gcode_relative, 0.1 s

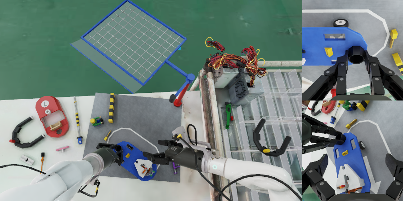R 525 -1 142, 24 78 -58, 53 -61 -59, 98. L 520 139 82, 29 -18 -94, 55 84 1, 29. Camera 447 23 918, 34 -3 -94, 3 -100 4

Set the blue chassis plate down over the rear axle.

T1 G91 G1 X0.0 Y0.0 Z0.0 A0.0 B0.0 C0.0 S98.9
T2 G91 G1 X0.2 Y0.4 Z-0.5 A-0.1 B0.0 C0.1 S0.0
